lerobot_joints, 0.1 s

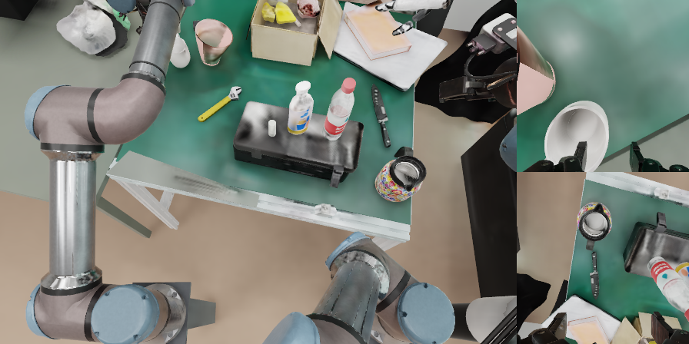R joints 45 -127 110 -94 -70 -40, 375 -362 438, 49 0 -87, 1 100 1, 87. L joints 85 -29 28 -88 -90 -51, 868 367 123, -1 0 -100, -74 68 1, 48. Camera 8 17 911, 41 2 -91, 0 -100 -2
{"right_j1.pos": 44.6, "right_j2.pos": -126.8, "right_j3.pos": 109.5, "right_j4.pos": -93.9, "right_j5.pos": -69.8, "right_j6.pos": -39.9, "right_grip.pos": 100, "left_j1.pos": 85.1, "left_j2.pos": -29.3, "left_j3.pos": 28.4, "left_j4.pos": -88.3, "left_j5.pos": -90.2, "left_j6.pos": -51.4, "left_grip.pos": 55}

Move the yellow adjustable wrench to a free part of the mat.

{"right_j1.pos": 44.6, "right_j2.pos": -126.8, "right_j3.pos": 109.5, "right_j4.pos": -93.9, "right_j5.pos": -69.8, "right_j6.pos": -39.9, "right_grip.pos": 100, "left_j1.pos": 85.1, "left_j2.pos": -29.7, "left_j3.pos": 28.7, "left_j4.pos": -88.3, "left_j5.pos": -90.2, "left_j6.pos": -51.4, "left_grip.pos": 55}
